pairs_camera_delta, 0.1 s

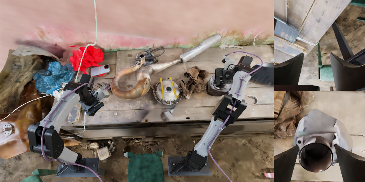R 555 -61 1034, -4 -3 100, 100 -9 3, 84. L -267 111 914, 16 41 90, 59 69 -42, 60. Camera 981, -2 -51 -86

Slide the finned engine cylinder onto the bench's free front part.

R: position x=+1 y=+1 z=+4 rotation rx=+0.0 ry=-0.1 rz=+0.0 grip=+1 | L: position x=+0 y=+2 z=-9 rotation rx=+0.4 ry=+1.7 rz=-0.3 grip=+1
